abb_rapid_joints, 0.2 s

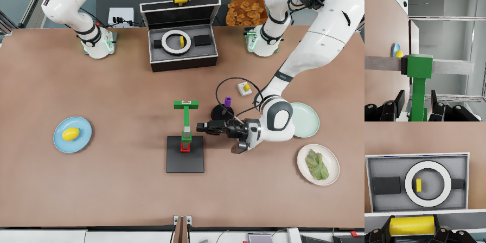R joints 64 -5 23 -114 3 110 82, 16 6 341, 0 -1 -100, 9 -100 1, 62. L joints -2 41 -19 -97 -90 109 46, 607 78 254, -6 -100 -1, 0 -1 100, 45. Camera 820 19 943, -33 -1 -94, 0 100 -1
T_ROB_R: MoveAbsJ [64.3,-5.0,23.1,-114.4,2.5,109.7,81.8], vmax, fine, tool0;
T_ROB_R: g_MoveTo 61.6;
T_ROB_L: MoveAbsJ [-2.3,41.3,-19.5,-97.2,-89.6,108.8,46.5], vmax, fine, tool0;
T_ROB_L: g_MoveTo 44.9;

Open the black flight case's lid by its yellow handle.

T_ROB_R: MoveAbsJ [66.1,-7.0,25.8,-114.3,1.5,108.9,85.7], vmax, fine, tool0;
T_ROB_R: g_MoveTo 21.1;
T_ROB_L: g_MoveTo 45.0;
